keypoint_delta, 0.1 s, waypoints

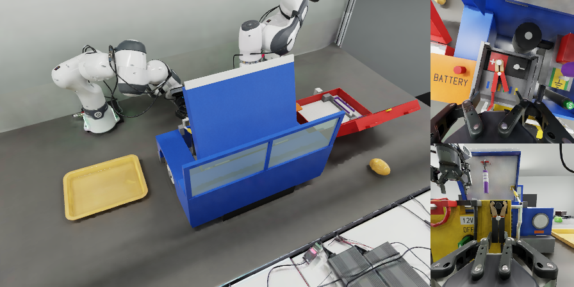R -110 961 1106, 41 1 -91, -91 0 -41, 30. L 150 825 1049, 7 99 -9, -77 0 -64, 85. Camera 1077, 0 71 70, 100 0 0

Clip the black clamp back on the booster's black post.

R502501498472499488527499513 L500500500499501500500500499
